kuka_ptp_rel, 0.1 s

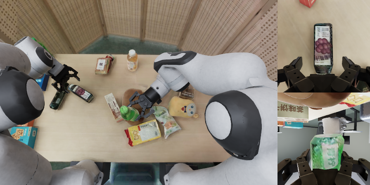R joints -11 22 21 -134 51 92 -20, 292 17 178, -67 72 -20, -73 -68 -1, 58. L joints 7 22 14 -123 -24 122 113, 465 375 89, -21 -35 -91, -87 50 1, 85. Camera 122 -16 900, 36 1 -93, 3 -100 1

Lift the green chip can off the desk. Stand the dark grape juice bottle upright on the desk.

R: GRIP(17.7)
L: GRIP(84.8)
